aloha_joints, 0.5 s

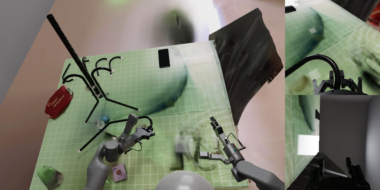R joints 16 61 -56 -114 -37 31 -15, 492 -151 163, 94 34 -5, 2 10 100, 49. L joints -15 51 23 -106 -55 38 -15, 493 168 137, 63 -60 -50, -61 -78 16, 14. Camera -4 1 1206, 55 16 -82, 1 -98 -18
[-0.260, 0.890, 0.399, -1.857, -0.954, 0.671, -0.269, 0.19, 0.282, 1.060, -0.983, -1.998, -0.649, 0.535, -0.262, 0.70]

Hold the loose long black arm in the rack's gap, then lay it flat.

[-0.269, 0.774, 0.603, -1.797, -0.674, 0.636, -0.215, 0.00, 0.282, 1.060, -0.983, -1.998, -0.649, 0.535, -0.262, 0.70]
